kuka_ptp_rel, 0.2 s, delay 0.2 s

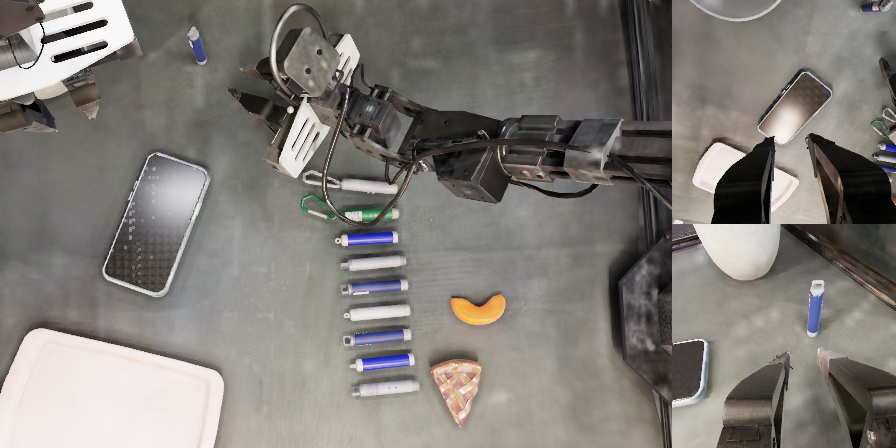R joints -25 29 23 0 -29 1, 256 52 53, 40 82 -42, 90 -44 -1, 19. L joints 31 -3 9 1 84 -83, 167 183 201, 0 2 -100, 37 -93 -1, 25. Camera -3 1 701, 16 -7 -98, 0 -100 7

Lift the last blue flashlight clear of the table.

R: PTP_REL {A1 -0.39, A2 1.01, A3 -0.81, A4 -0.25, A5 -1.38, A6 0.10}
R: GRIP(18.2)
L: GRIP(25.9)
